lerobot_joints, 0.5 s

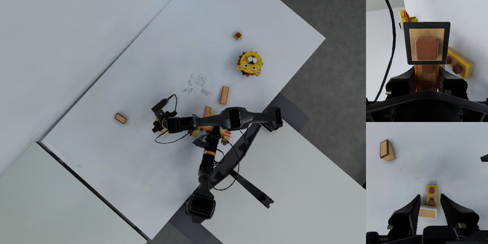R joints 46 137 -129 -13 67 60, 410 81 59, 30 12 -95, -12 -98 -16, 47. L joints -65 102 -27 -1 -53 -77, 185 -71 75, 42 -85 -31, 1 35 -94, 31. Camera 284 52 1340, 3 -3 -100, -75 -66 0
{"right_j1.pos": 46.2, "right_j2.pos": 137.3, "right_j3.pos": -129.1, "right_j4.pos": -13.0, "right_j5.pos": 67.2, "right_j6.pos": 59.6, "right_grip.pos": 47, "left_j1.pos": -65.2, "left_j2.pos": 102.1, "left_j3.pos": -26.6, "left_j4.pos": -1.3, "left_j5.pos": -53.4, "left_j6.pos": -77.2, "left_grip.pos": 31}

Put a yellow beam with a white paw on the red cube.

{"right_j1.pos": 45.5, "right_j2.pos": 142.5, "right_j3.pos": -134.1, "right_j4.pos": -13.0, "right_j5.pos": 69.6, "right_j6.pos": 58.8, "right_grip.pos": 49, "left_j1.pos": -65.2, "left_j2.pos": 102.1, "left_j3.pos": -26.6, "left_j4.pos": -1.3, "left_j5.pos": -53.4, "left_j6.pos": -77.2, "left_grip.pos": 0}
